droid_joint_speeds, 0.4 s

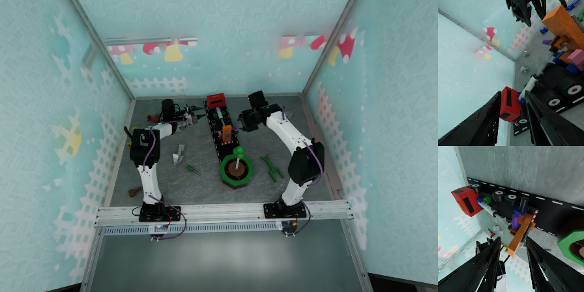R joints 20 101 90 -48 -17 93, 399 -105 176, 35 43 -83, -84 -26 -48, 39. L joints -7 124 78 35 68 65, 495 90 165, 26 -96 -6, -58 -10 -81, 37. Camera -148 6 953, 48 0 -88, -2 -100 -1

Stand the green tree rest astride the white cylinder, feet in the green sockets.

[-0.04, 0.11, 0.12, -0.38, 0.11, -0.69, 0.58, 0.09, -0.07, 0.17, -0.64, -0.08, -0.28, 0.52]
